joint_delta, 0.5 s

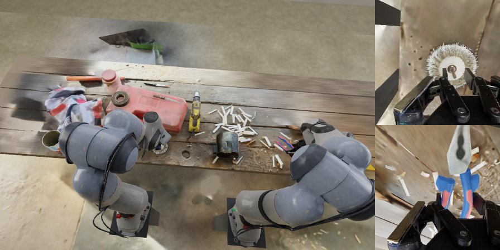R joints -8 -2 -34 -148 31 142 -114, 355 -553 120, 21 25 -94, -73 69 2, 58. L joints -9 2 -6 -163 -2 165 67, 352 213 40, 1 0 -100, 98 18 1, 36. Camera -96 30 1200, 46 2 -89, 8 -100 2

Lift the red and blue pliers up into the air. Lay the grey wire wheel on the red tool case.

R500500500500500500500460 L498503502502500500498464
